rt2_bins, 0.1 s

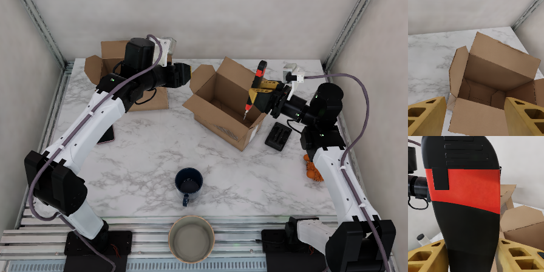R 331 -155 359, 55 84 -2, 78 -52 -36, 35. L 431 51 322, 65 -58 -49, -44 -81 38, 48. Camera -157 6 973, 49 -3 -87, -1 -100 3

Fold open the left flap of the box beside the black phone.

0 124 117 129 118 123 121 255 134 131 124 138 125 137 125
